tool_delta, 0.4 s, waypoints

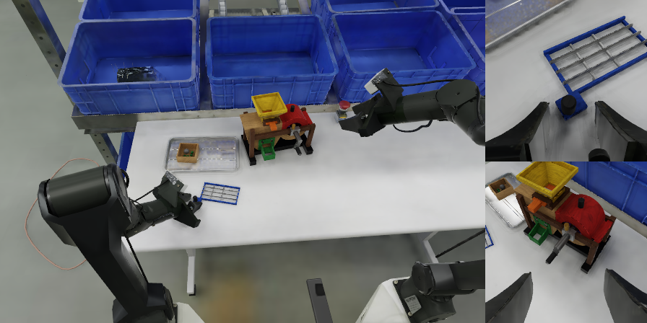R 264 482 525, -59 64 50, 65 0 76, 59. L -141 714 428, 49 65 59, 77 0 -64, 37. Camera 733, 0 78 63, 100 0 0

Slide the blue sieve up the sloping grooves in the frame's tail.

R500500500500500500501 L506498501501501501499
